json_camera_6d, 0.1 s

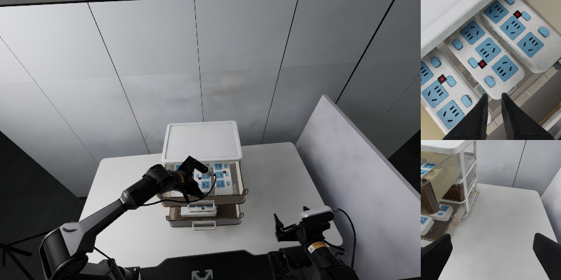R 271 250 646, -12 -34 93, 97 -22 4, 100. L -62 170 727, 33 29 90, 79 44 -43, 16. Camera 920, -3 -67 -74
{"right": {"position": [0.271, 0.250, 0.646], "rotation": [-0.195, -0.915, -0.354, 0.974, -0.224, 0.042], "gripper": 0.100}, "left": {"position": [-0.062, 0.170, 0.727], "rotation": [0.520, -0.850, 0.079, 0.787, 0.442, -0.430], "gripper": 0.016}}

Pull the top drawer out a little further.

{"right": {"position": [0.271, 0.250, 0.646], "rotation": [-0.195, -0.915, -0.354, 0.974, -0.224, 0.042], "gripper": 0.100}, "left": {"position": [-0.062, 0.175, 0.723], "rotation": [0.520, -0.851, 0.078, 0.787, 0.441, -0.431], "gripper": 0.014}}
